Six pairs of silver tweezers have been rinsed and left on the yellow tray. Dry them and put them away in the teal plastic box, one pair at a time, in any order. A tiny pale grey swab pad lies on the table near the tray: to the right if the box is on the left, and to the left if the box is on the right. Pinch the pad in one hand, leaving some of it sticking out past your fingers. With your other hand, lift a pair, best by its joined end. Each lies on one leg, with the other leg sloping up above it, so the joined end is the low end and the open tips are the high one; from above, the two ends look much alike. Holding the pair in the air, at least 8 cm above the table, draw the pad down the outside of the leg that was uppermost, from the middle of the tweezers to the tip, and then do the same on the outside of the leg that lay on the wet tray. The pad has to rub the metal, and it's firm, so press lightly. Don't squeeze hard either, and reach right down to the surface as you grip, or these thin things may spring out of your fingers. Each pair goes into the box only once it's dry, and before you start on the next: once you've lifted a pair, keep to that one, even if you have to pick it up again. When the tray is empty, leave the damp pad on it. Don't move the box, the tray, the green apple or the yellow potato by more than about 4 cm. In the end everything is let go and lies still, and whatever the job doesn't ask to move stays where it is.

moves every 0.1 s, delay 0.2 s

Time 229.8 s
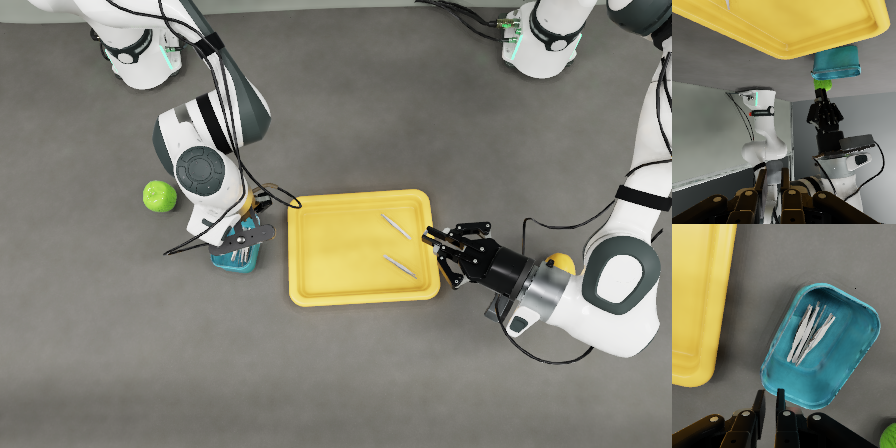C570 R439739337495598518407502463014e390614415 L527703313417519553446501416016e619643380

R553509490501432503500
R555509489501431503500
R555508488501431502500
R555507488501431502500
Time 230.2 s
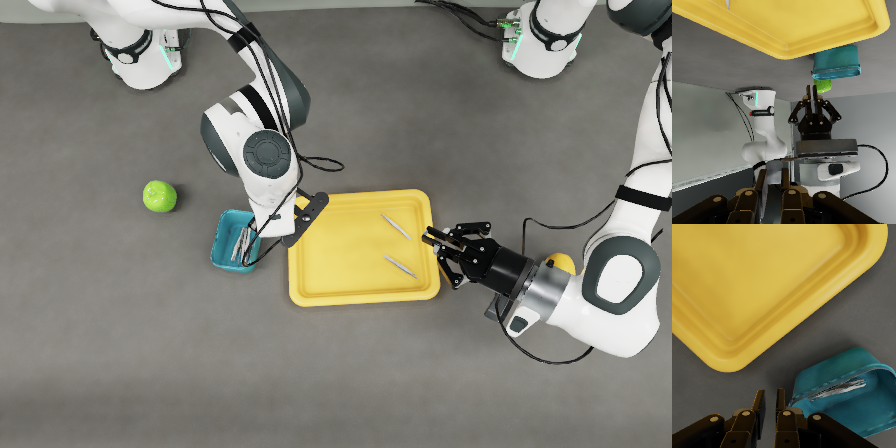C570 R454739337485598511447501415014e397619413 L527703313417519553446501416016e619643380

R554507488501431502500
R555506488501431501500e515527485
R556507488501431501500e513526484
R558507487501432500500
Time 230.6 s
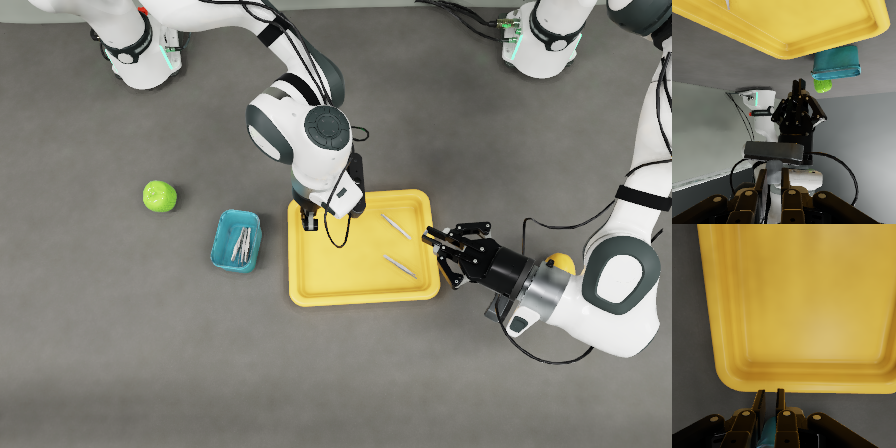C570 R470739336481598499515502401014e403625412 L527703313417519553446501416016e619643380

R558508486502432499500
R558508485502432498500
R558508485502432498500
R559508486501432498500
